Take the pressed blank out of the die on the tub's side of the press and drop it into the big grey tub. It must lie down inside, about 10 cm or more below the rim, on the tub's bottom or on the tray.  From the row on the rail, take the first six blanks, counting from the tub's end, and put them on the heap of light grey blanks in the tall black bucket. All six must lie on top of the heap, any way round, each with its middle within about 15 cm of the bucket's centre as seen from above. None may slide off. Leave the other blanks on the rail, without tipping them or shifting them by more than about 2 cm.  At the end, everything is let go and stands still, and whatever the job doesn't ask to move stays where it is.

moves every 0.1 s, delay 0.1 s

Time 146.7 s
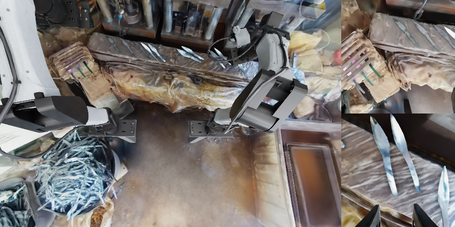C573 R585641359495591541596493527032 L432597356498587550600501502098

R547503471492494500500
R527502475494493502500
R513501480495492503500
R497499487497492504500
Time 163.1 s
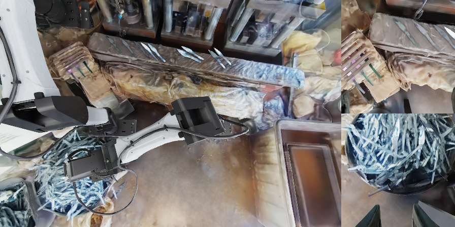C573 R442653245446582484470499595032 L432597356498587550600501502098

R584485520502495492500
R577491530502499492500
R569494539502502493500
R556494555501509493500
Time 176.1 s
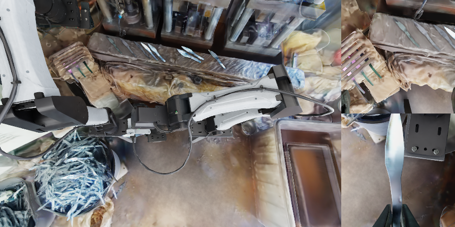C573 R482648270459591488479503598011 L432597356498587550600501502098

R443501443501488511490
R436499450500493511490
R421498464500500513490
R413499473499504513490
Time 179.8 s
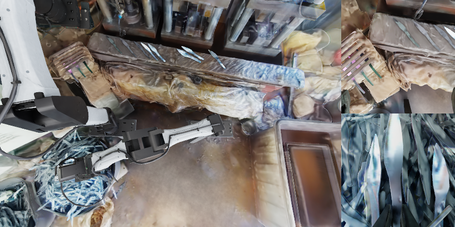C573 R398701238438578488481499598013 L432597356498587550600501502098

R500499499499499500513
hold
R501500498
R502500498
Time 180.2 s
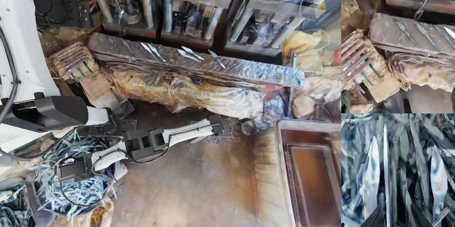C573 R397701238437577488481499598026 L432597356498587550600501502098

R502495499
R503490500
R506476501
R509462501
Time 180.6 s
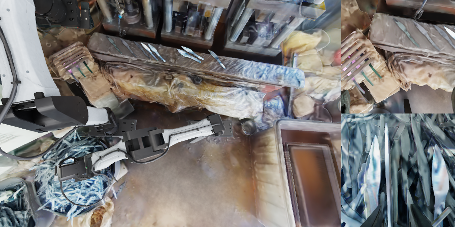C573 R399702239439578488481500598026 L432597356498587550600501502098

R514438501501499501508
R517416500500498502508
R530407500500497502505
R541410501500496500500
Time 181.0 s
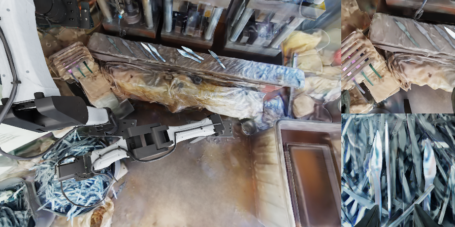C573 R405686240440579488481500598034 L432597356498587550600501502098

R557423503501495497500
R567435503502493495500
R578447504503492493500
R582453506503492493500
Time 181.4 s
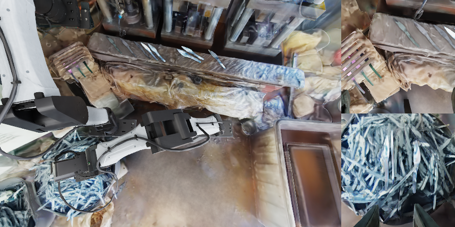C573 R423663243442581486477500597034 L432597356498587550600501502098

R585460509503492493500
R587466512502492494500
R588475516502493494500
R588483520502494493500
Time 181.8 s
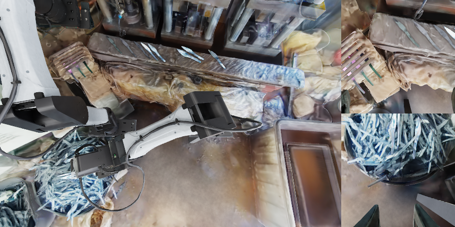C573 R448651248447583484471500596034 L432597356498587550600501502098

R578488531502498494500
R569491541502502494500
R557491557502510494500
R549491570502517494500
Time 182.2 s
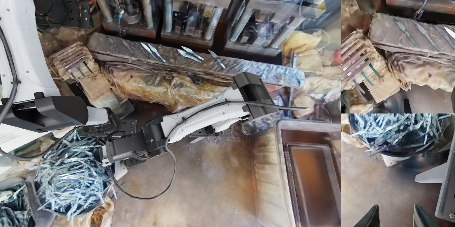C573 R469646261449585486474500597034 L432597356498587550600501502098

R550492574502521494500
R556495573501522494500
R562499569501523493500
R564502565500524493500
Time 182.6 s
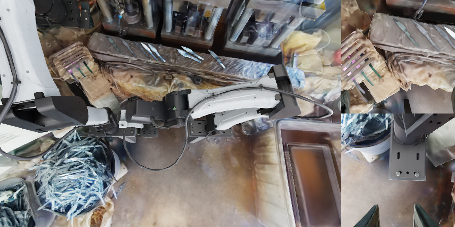C573 R481641287448585501503500600034 L432597356498587550600501502098

R559505562499524493500
R554507561499523493500
R547507563498521493500
R543506565498519494500
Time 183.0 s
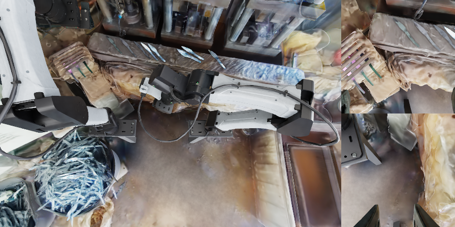C573 R496640312453586518536500593034 L432597356498587550600501502098

R544504564498517496500
R544500562499515499500
R548495558500514501500
R551494555501513502500
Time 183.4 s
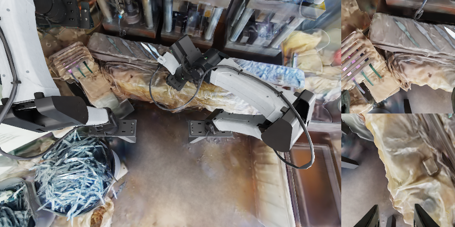C573 R513642337463588529561500579034 L432597356498587550600501502098

R555494549501512501500
R559496545502511500500
R563497539501510499500
R567499534501510498500
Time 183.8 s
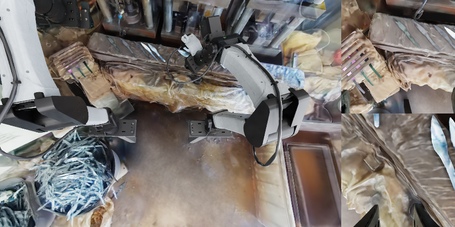C573 R535642356471588537578500563034 L432597356498587550600501502098

R570501527500509498500
R572503520499509498500
R566504512498507498500
R559504506498505499500
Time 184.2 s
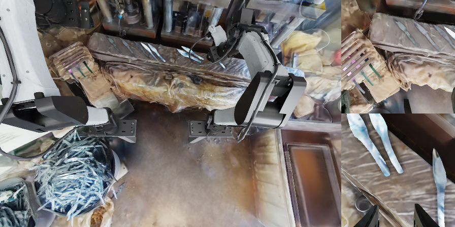C573 R562643366481589541588497547034 L432597356498587550600501502098

R540503499498502500500
R525502496498500500500
R507500494498497501500
R498499495499496502500
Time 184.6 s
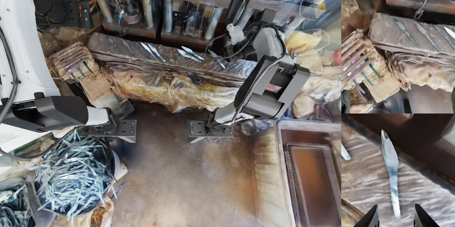C573 R575644367486590541591495541034 L432597356498587550600501502098

R494499494498497502500
R493499494498497503500
R493499494498497502500
R494499494498498502500
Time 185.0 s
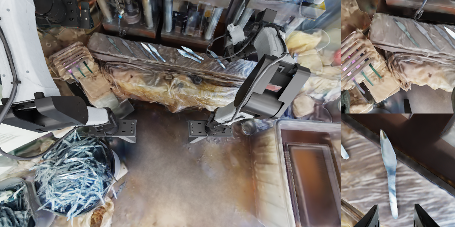C573 R574644367485590541590496543034 L432597356498587550600501502098

R495499495498498502500
R496499497
R498499498
hold
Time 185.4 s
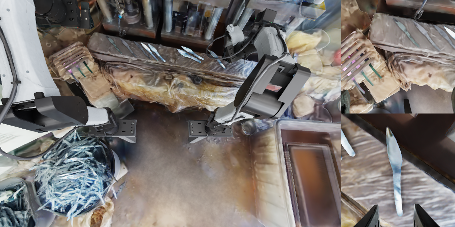C573 R573644366483590539590498544034 L432597356498587550600501502098

hold
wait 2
R499505504
R498510506
R498519511
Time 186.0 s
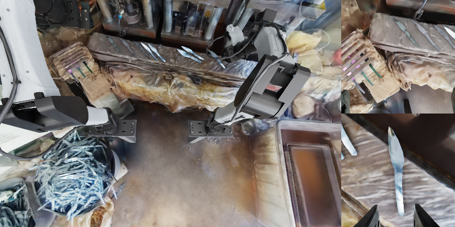C573 R573644366483590539590498544034 L432597356498587550600501502098

R496529514
R495535513500500500500
R496534512
R498528511
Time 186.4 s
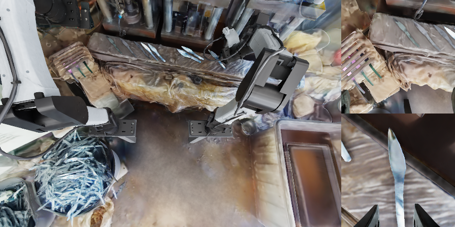C573 R572653369481591538589499546034 L432597356498587550600501502098

R500524510
R500520507
R501518504
R500515502
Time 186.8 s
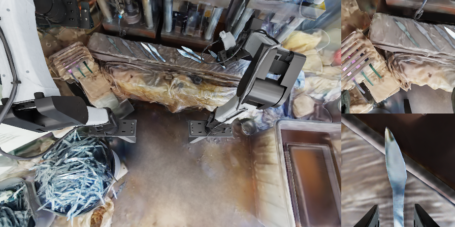C573 R571658372481590540589498546034 L432597356498587550600501502098

R500514501
R500512500
R500511499
R500510498
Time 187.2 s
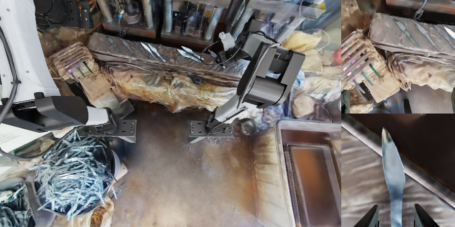C573 R572659372482589541589497546034 L432597356498587550600501502098

R499510498
R499509497
R499509497
R500508497
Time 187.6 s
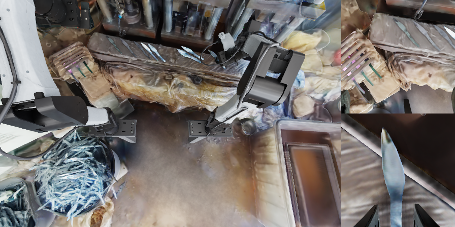C573 R571660372482589541589498546034 L432597356498587550600501502098

R501505499
R501504499
R500504498
R500504497
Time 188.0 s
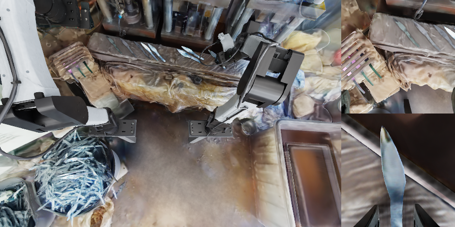C573 R571660373482589541589497545034 L432597356498587550600501502098

R500504497
R500503497
R500503497
R500503497
R500503497
R499503497
R499503497498499500466
R499503497498499501466
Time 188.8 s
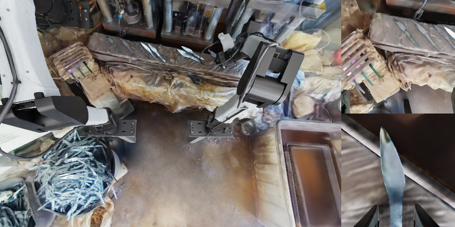C573 R571660373482589542589497545014 L432597356498587550600501502098

R500503497498500500487
R501502497498500500490
R501502497498500500490
R501502497498500500490
R501498497
R502493496
R505479492
R507465488
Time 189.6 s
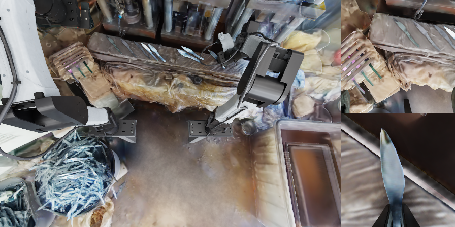C573 R571660372482590540589497545012 L432597356498587550600501502098

R509451485
R510437484503499499490
R508438490507498499490
R505445493508498499490
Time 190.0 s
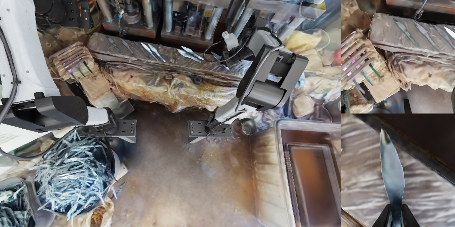C573 R574650366483592535590500544012 L432597356498587550600501502098

R501463497506498500490
R499472501506498501490
R500474506508498500490
R501474509509498500490
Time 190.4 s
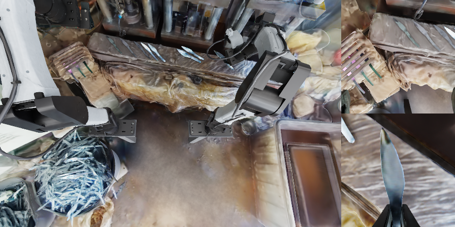C573 R574648363482593532590502545012 L432597356498587550600501502098

R502473510510499499490
R502473511510499499490
R501476510510499499490
R499483507507499500490
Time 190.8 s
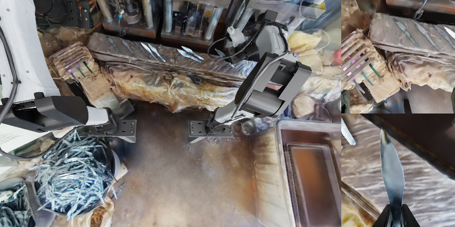C573 R575643364483591537589498545012 L432597356498587550600501502098

R499493504503499501490
R500499502
hold
R500503500
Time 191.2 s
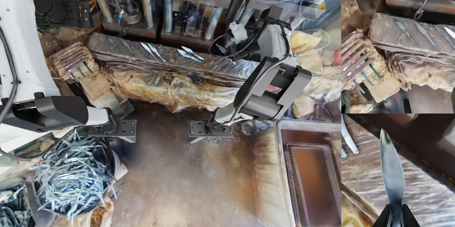C573 R574640365482590540589498546012 L432597356498587550600501502098

R500503500
R500503500
R500503500
R500503500
R500503500
R500502500
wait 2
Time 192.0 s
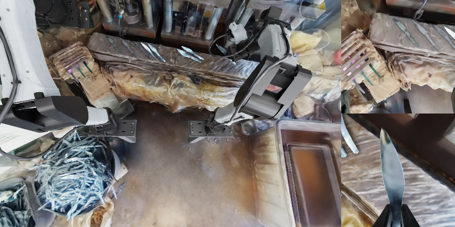C573 R574641365482590539589498546012 L432597356498587550600501502098

hold
R493500500
R485500501500499500490
R465499499501496500490
R448499497501495500490
R432497488502494500490
R426495484503495500490
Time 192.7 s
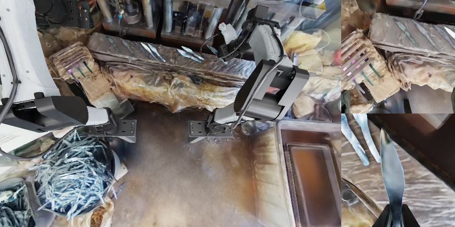C573 R558642364477590537584500555012 L432597356498587550600501502098

R426495476504496502490
R428497472504497503490
R433499465503495503490
R435499461503493503490
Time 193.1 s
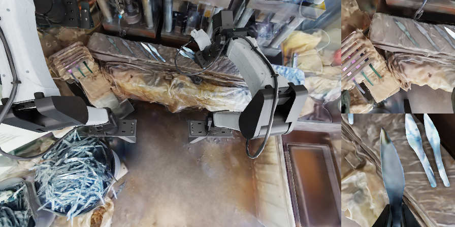C573 R531641353468589534574500567012 L432597356498587550600501502098

R440500454502489501490
R444501449501486500490
R452501442501484500490
R458503437501482499490
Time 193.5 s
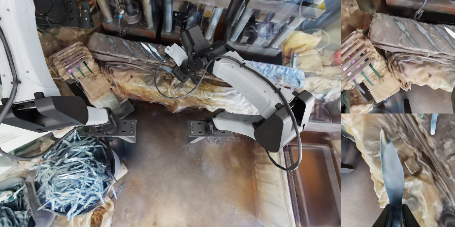C573 R509641334460588525556502583012 L432597356498587550600501502098

R467504431501481499490
R473504428502480498490
R477505429502479498490
R477504433502479499490
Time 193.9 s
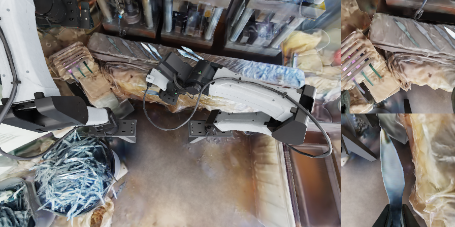C573 R496642307454588511526502596012 L432597356498587550600501502098

R470505439502479500490
R461505441503479501490
R452505441503479503490
R445499438502479507490
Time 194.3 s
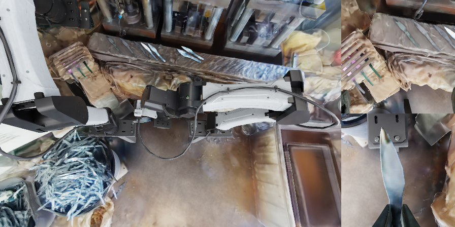C573 R488646283459591496496502600012 L432597356498587550600501502098

R445497436501480510490
R448498432501481511490
R446498437500486511490
R441498444500490511490
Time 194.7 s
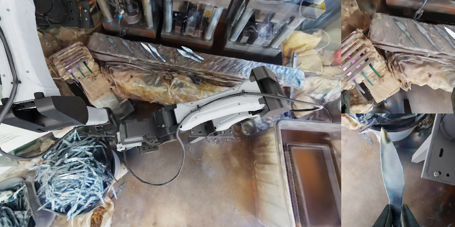C573 R475650260459590485470502595012 L432597356498587550600501502098

R427497460500498511490
R417497471500503512490
R410502480499507512490
R409507485499509512490
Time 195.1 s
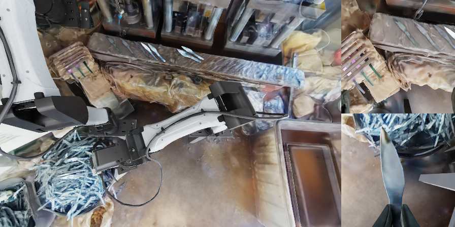C573 R453653247455587482466502594012 L432597356498587550600501502098

R411516490499510511490
R413523493500510511490
R417531498500511511490
R420537500500511511490
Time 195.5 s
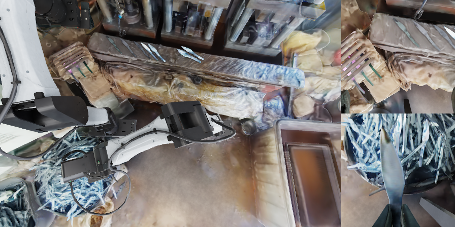C573 R426663241448584484472501596012 L432597356498587550600501502098

R427542502499511511490
R432546503499511510490
R445545505500510509490
R454543505500509509490
